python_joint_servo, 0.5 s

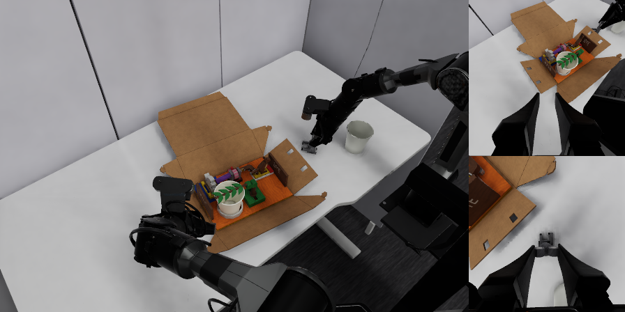R joints 6 97 -48 17 30 -45, 328 -236 55, 29 21 -93, 59 -81 0, 39. L joints 15 70 -39 -45 52 85, 267 245 171, 45 -46 -77, -72 -70 0, 26. Camera -128 424 879, 51 -40 -76, -62 -79 0
right.servo_j([0.105, 1.695, -0.832, 0.297, 0.520, -0.783])
right.gripper.move(0.039)
left.servo_j([0.258, 1.214, -0.680, -0.793, 0.913, 1.489])
left.gripper.move(0.026)

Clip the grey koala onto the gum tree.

right.servo_j([0.320, 1.611, -1.067, 0.211, 0.853, -0.723])
right.gripper.move(0.000)
